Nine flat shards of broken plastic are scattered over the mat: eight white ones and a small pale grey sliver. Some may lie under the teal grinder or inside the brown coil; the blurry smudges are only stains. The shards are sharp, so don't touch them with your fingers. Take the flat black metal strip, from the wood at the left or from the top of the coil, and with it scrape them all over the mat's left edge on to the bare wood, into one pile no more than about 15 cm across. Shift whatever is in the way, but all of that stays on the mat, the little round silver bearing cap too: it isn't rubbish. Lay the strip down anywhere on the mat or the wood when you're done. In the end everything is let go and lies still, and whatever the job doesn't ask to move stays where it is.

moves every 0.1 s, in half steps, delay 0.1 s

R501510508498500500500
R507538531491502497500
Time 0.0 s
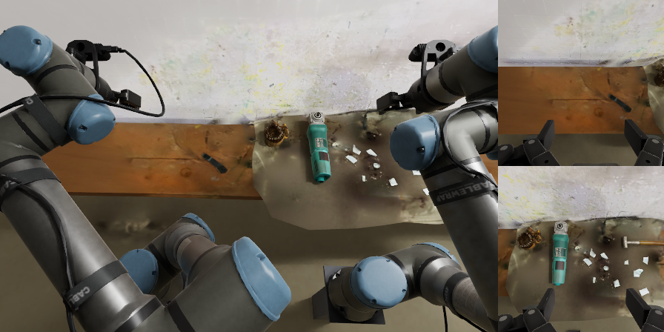C558 R595639375501589545600499499088 L417640380504588547600498497088

R518582560483502497500
R532632584475504496500
R549672591469504497500
R566706587465506497500
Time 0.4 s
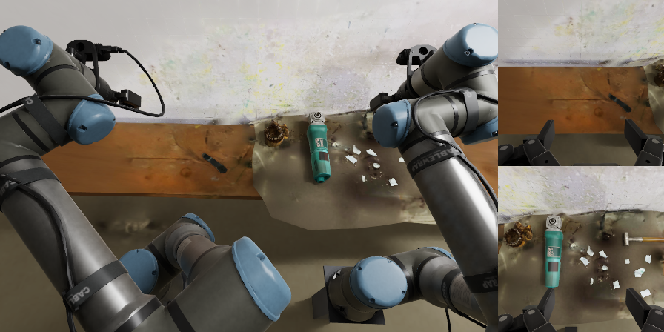C558 R599655385503594535600497498088 L417640380504588547600498497088

R582728568464506500500
R588736543464508504500
R588728516467506507500
R576702494471506509500
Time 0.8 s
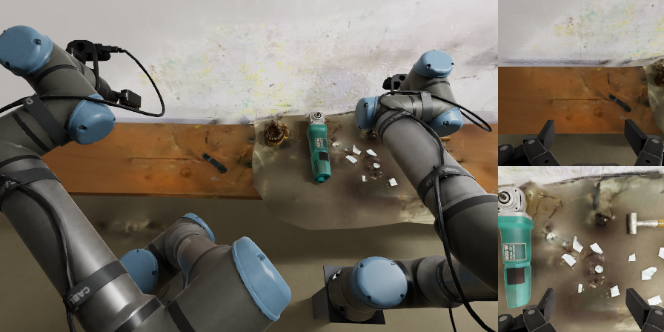C558 R613695397504599513600497494088 L417640380504588547600498497088

R562662482477504508500
R538604482485504504500
R519548491494502501500
R504514497
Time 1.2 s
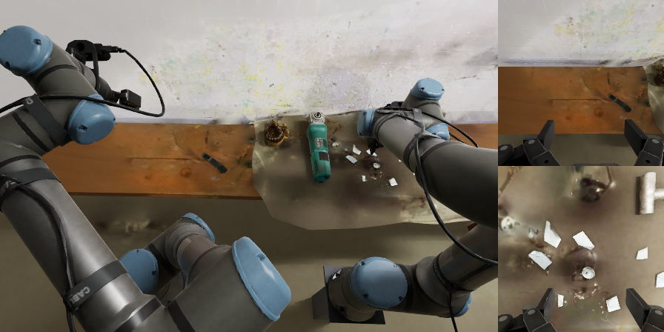C558 R623721395500600500600500492088 L417640380504588547600498497088

hold
hold
hold
R500534500
R500596500
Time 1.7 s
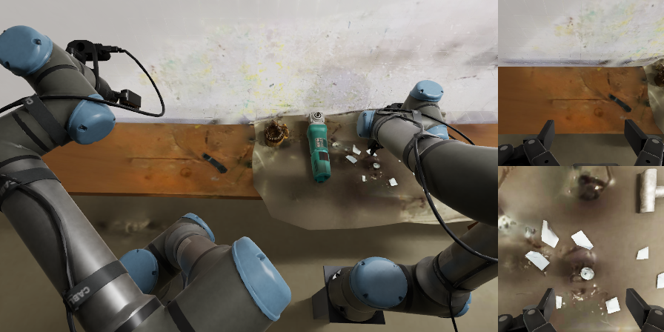C558 R623723395500600500600500491088 L417640380504588547600498497088

R501622496
R501582494
R502524498
R500500500
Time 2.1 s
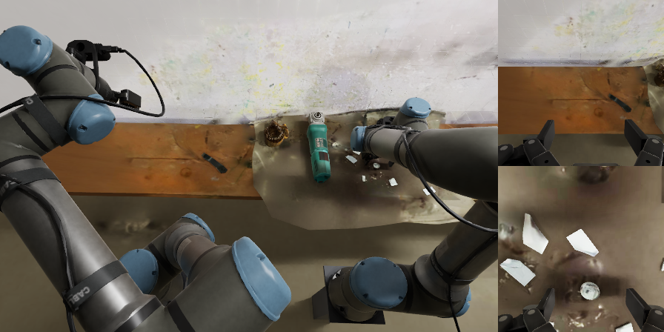C558 R623738394500600500600500491088 L417640380504588547600498497088

hold
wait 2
R500500500500500500460
R500500500500500500460
R500500500500500500460
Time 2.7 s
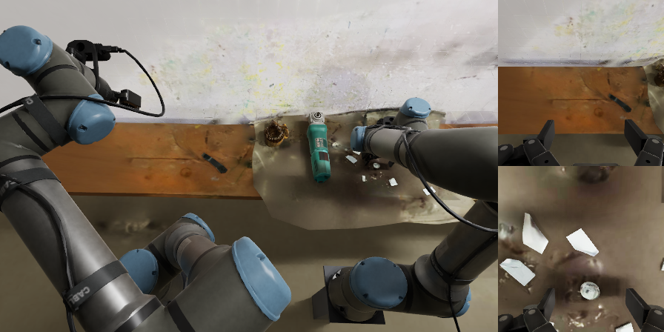C558 R623738394500600500600500491079 L417640380504588547600498497088

R500500500500500500460
R500500500500500500460
R500500500500500500460
R500500500500500500465
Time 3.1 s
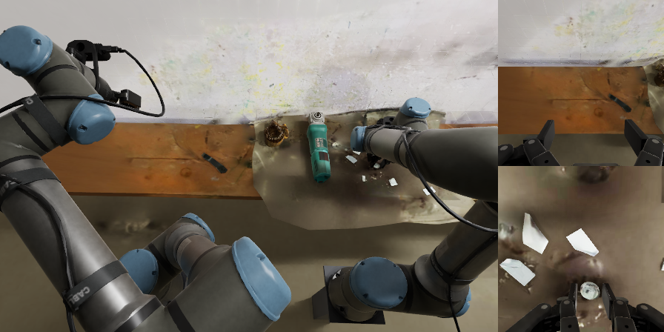C558 R623738394500600500600500491029 L417640380504588547600498497088

R500500500500500500476
R500500500500500500476
R500480502500500500476
R500440502
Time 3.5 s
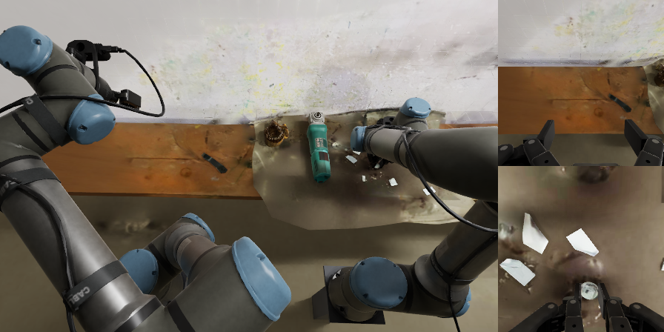C558 R623738394500600500600500491024 L417640380504588547600498497088

R500422502
R500446500
R500482500
hold
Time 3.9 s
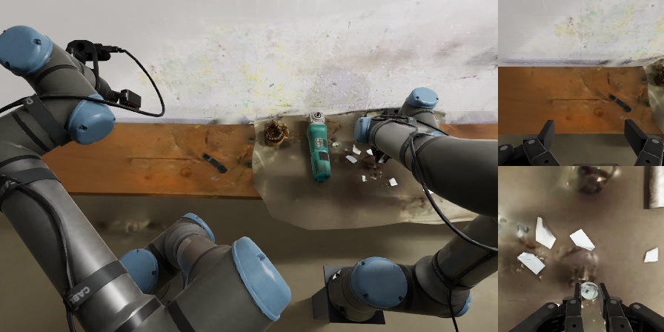C558 R623728394500600500600500491024 L417640380504588547600498497088

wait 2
R505500517
R516506560
R530520615
R542536651
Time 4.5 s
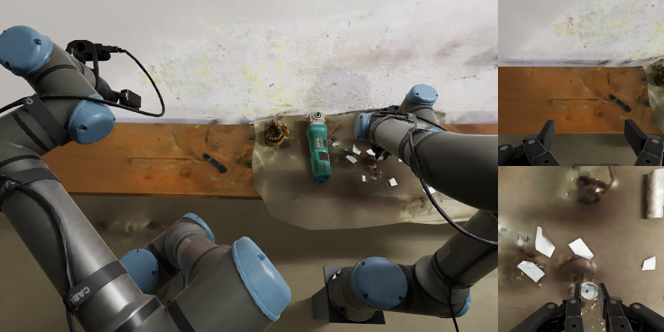C558 R625729401500600501600500491024 L417640380504588547600498497088

R547548657
R544550635
R531540590
R515522542
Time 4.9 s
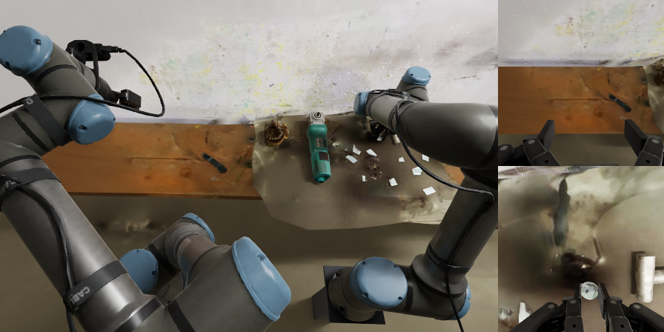C558 R632736427500600501600500491024 L417640380504588547600498497088

R504510510
R502504500
R502504498
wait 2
R500504498498500500540
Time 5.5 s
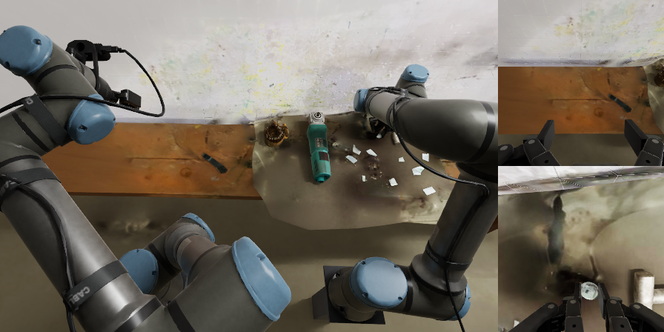C558 R633738430500600500600500491024 L417640380504588547600498497088

R500504500500500500540
R500502500500500500540
R500498502500500500540
R500486498500500500540
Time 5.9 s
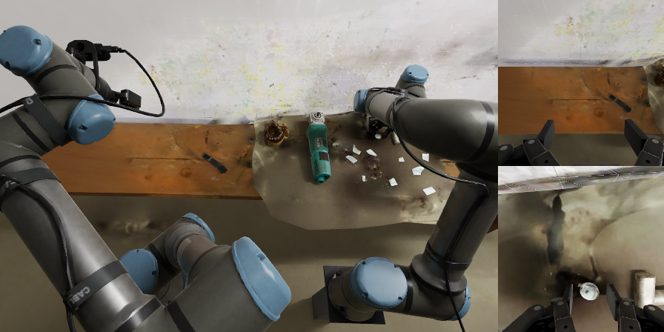C558 R633738430500600500600500491059 L417640380504588547600498497088

R500474500500500500529
R500464500500500500516
R500464500
R500462502
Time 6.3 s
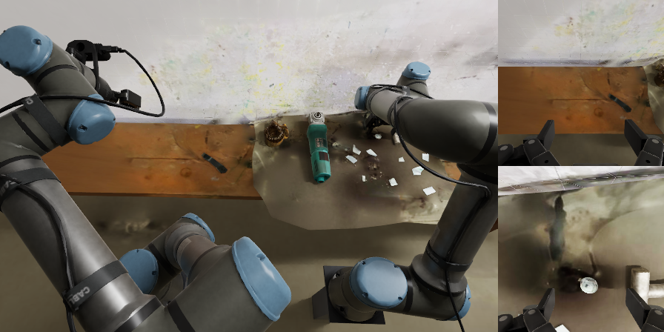C558 R633734430500600499600500491087 L417640380504588547600498497088

R501462504
R501462504
R500472502
R494474499
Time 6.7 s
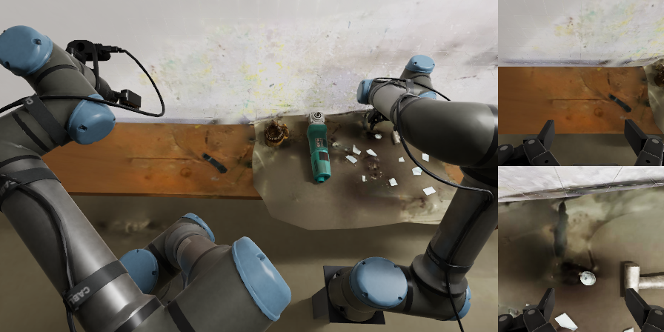C558 R633729430500600499600500491087 L417640380504588547600498497088

R489474498
R483468497
R483468495
R481468495
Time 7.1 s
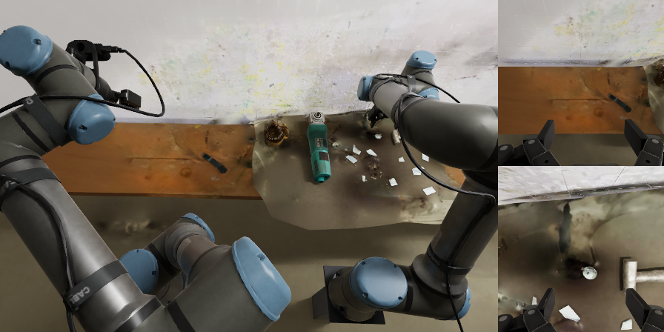C558 R632724429500600499600500491087 L417640380504588547600498497088

R483468493
R481470495
R483472495
R488482498
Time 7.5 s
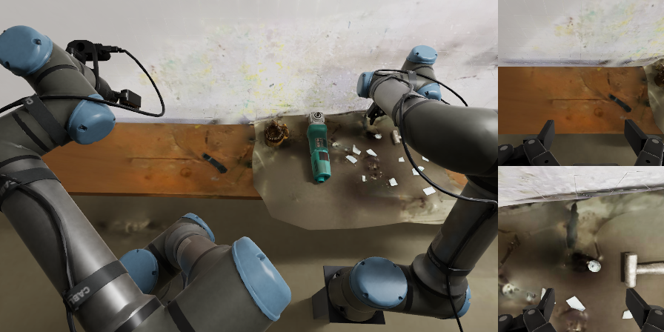C558 R629718428500600499600500491087 L417640380504588547600498497088

R494492499
hold
hold
R470496503
R397494504502496500500
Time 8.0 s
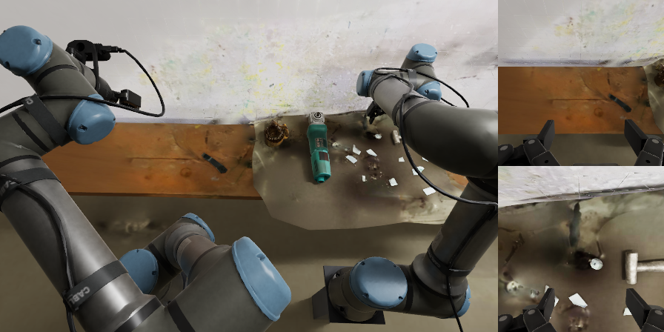C558 R628717428500600499600500491087 L417640380504588547600498497088

R303490499502492500500
R238488483502490500500
R226488461500490502500
R265492446500490502500
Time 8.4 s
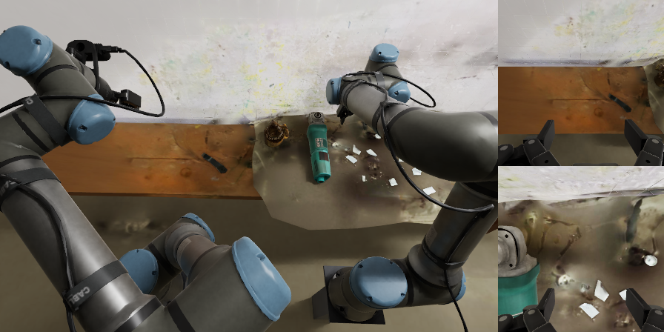C558 R588716425500600500600500496087 L417640380504588547600498497088

R343496454500492500500
R427498475
R481498495
hold
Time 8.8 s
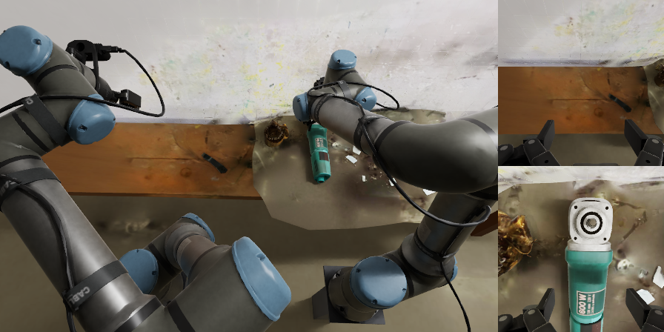C558 R568715420500600500600500500087 L417640380504588547600498497088

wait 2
R499538504500502502500
R501608506500506502500
R505642503500506500500
R506596499
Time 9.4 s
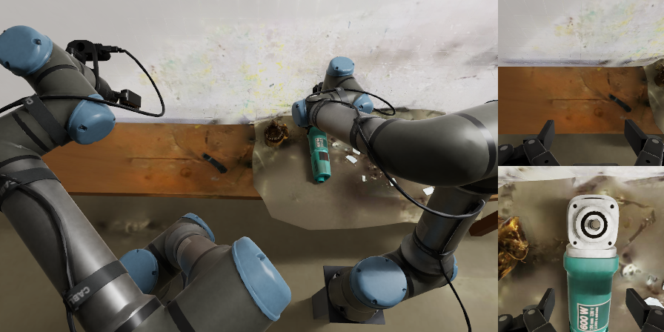C558 R568726420500600500600500498087 L417640380504588547600498497088

R504532497
hold
hold
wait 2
R500502500500500500460
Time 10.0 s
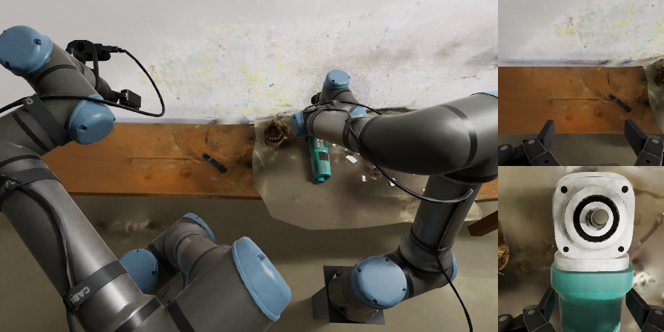C558 R568734420500600500600500497087 L417640380504588547600498497088

R500500500500500500460
R500500500500500500460
R502502500500500500460
R500500500500500500460
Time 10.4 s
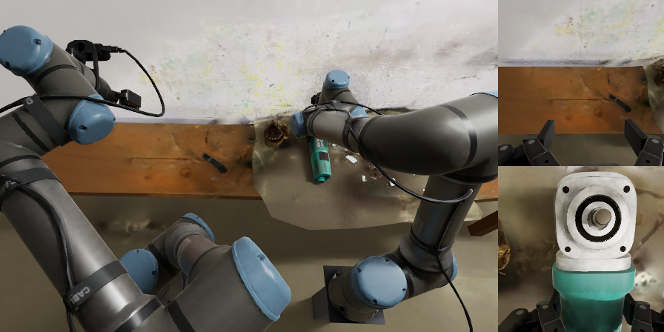C558 R568734420500600500600500497069 L417640380504588547600498497088

R500500500500500500460
R500474500500500500460
R502426502
R500402502
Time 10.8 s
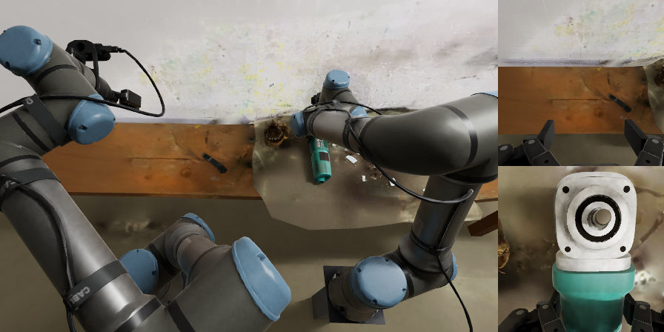C558 R568730419500600499600499497069 L417640380504588547600498497088

R499428508
R501476504
R499494506
R499494504
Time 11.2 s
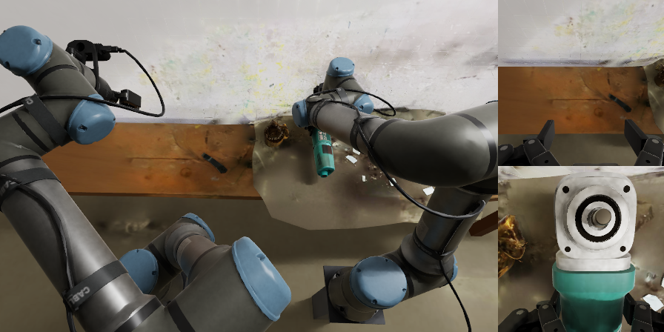C558 R568722420500600500600500497069 L417640380504588547600498497088

R499494504
R501496504
R501496504
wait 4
R500500502500494500490
R503500504500488500490
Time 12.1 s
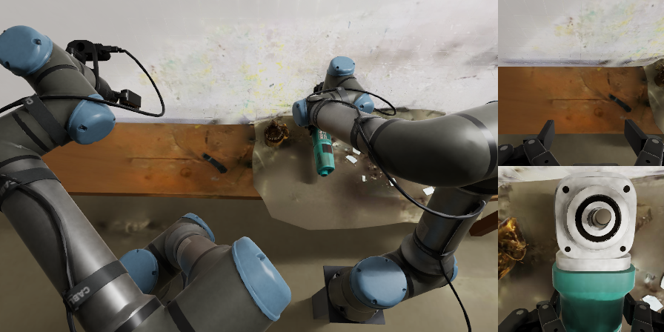C558 R568721420500600500600500497069 L417640380504588547600498497088

R505500507500480500490
R509502509500474500490
R510504511500468500490
R512504510500462498490
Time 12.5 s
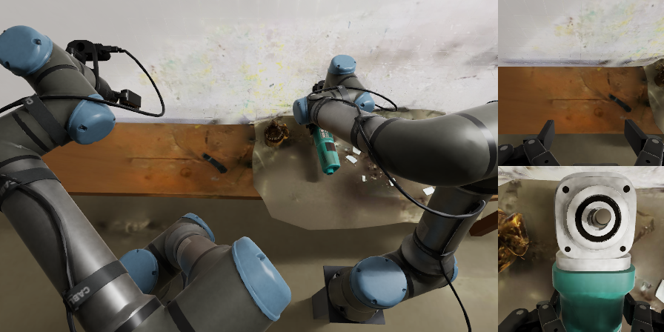C558 R569721422500600501599500513069 L417640380504588547600498497088

R512504512500458498490
R514504514498454498490
R515506516498450500490
R517506516498448500490
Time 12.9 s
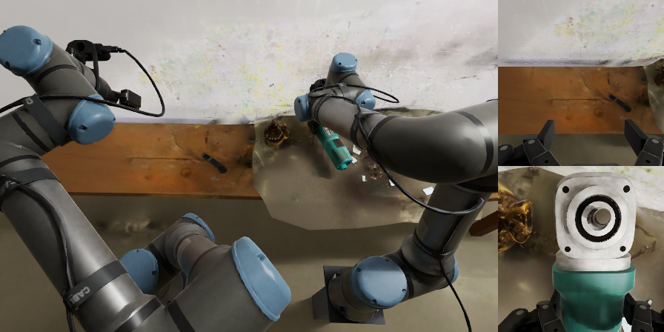C558 R571720424500600501593500536070 L417640380504588547600498497088

R517506516500446500490
R517504518500444500490
R517504518500442498490
R519504517500442498490
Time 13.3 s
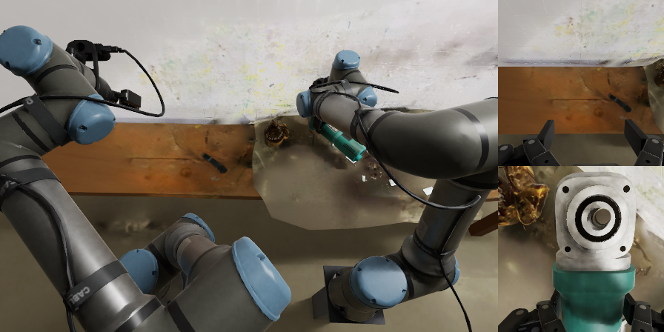C558 R574721428499600501575500566070 L417640380504588547600498497088

R519504515498444498490
R519506515498444500490
R516506514498446500490
R516506512500448498490
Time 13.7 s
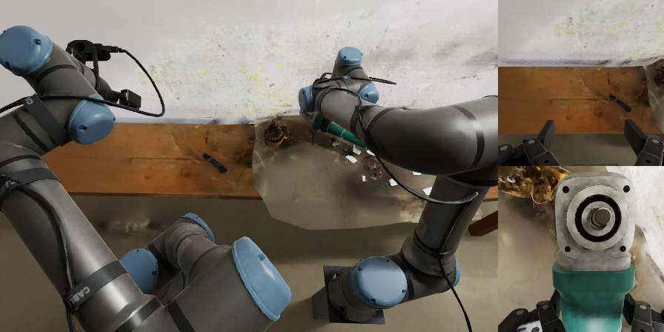C558 R578721431499600501544500590070 L417640380504588547600498497088

R516504514500450498490
R516504514498454498490
R516504512498458500490
R511506508498464500490
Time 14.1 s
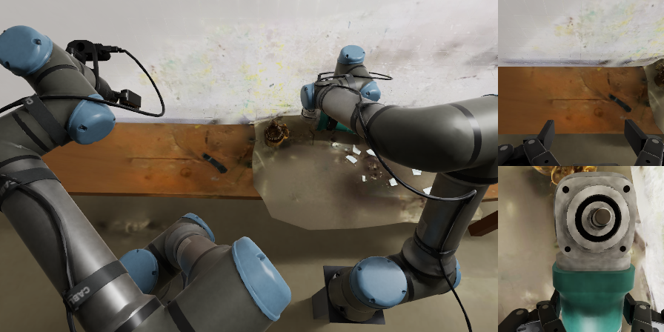C558 R580721433500600501518499598069 L417640380504588547600498497088

R511506506498468500490
R507506507498476498490
R507504503498482498490
R504506501500490498490
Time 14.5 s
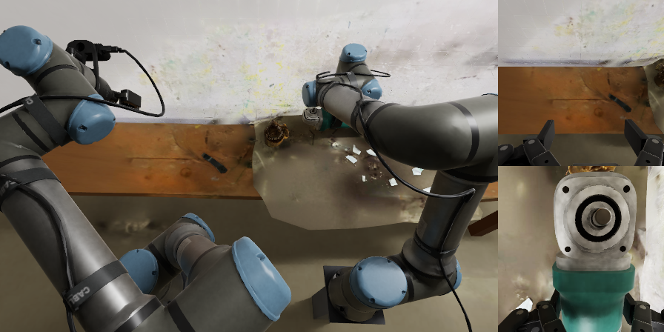C558 R582721435500600500500500600069 L417640380504588547600498497088

R502504500
R502504500
R501506496
R501506496
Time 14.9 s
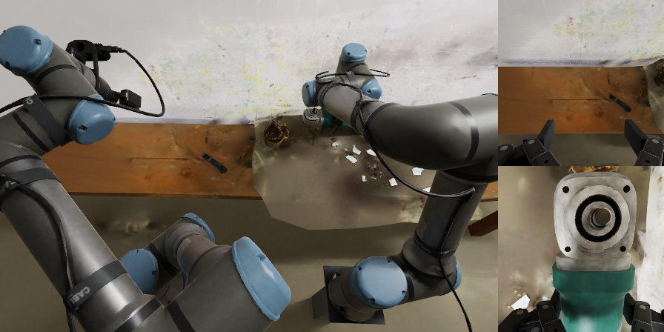C558 R582721435500600501497499600069 L417640380504588547600498497088

R501506496
R500504498
R500504498
hold
hold
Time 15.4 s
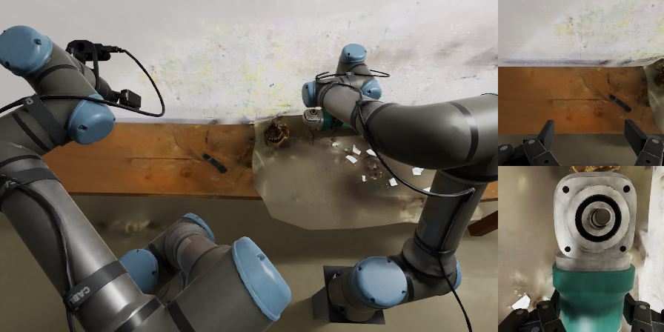C558 R582721435500600500497500600069 L417640380504588547600498497088

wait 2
R500524500
R500570500
R500590500
R500562500
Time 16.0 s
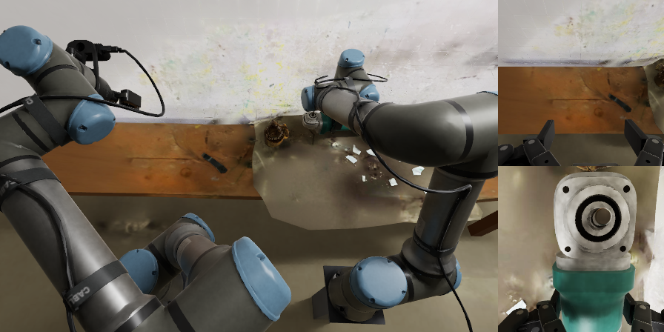C558 R582728435500600500497500600069 L417640380504588547600498497088

R500518502
hold
hold
hold
R500500500500500500519
